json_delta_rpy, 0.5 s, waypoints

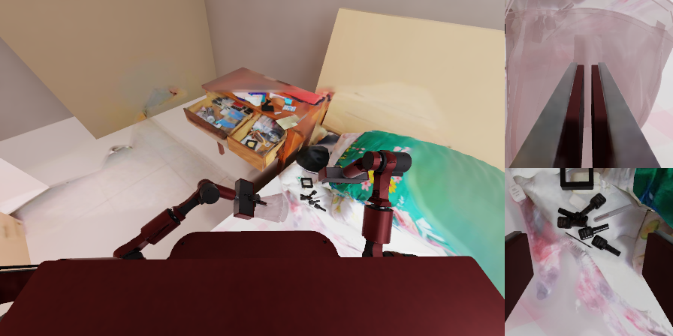R 535 -353 293, 38 -3 -93, -8 -100 0, 57. L 461 -47 220, 5 -79 -61, -100 1 -8, 3. Base. Camera 95 3 938, 63 0 -78, -1 -100 0

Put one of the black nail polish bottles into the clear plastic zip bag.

{"right": {"grip": 0.61}, "left": {"position": {"x": 0.0, "y": 0.0, "z": -0.1}, "rotation": {"roll": 0.1, "pitch": -0.1, "yaw": -0.1}, "grip": 0.00}, "base": {"forward": 21.1, "left": -8.2, "turn_left": 2.8}}
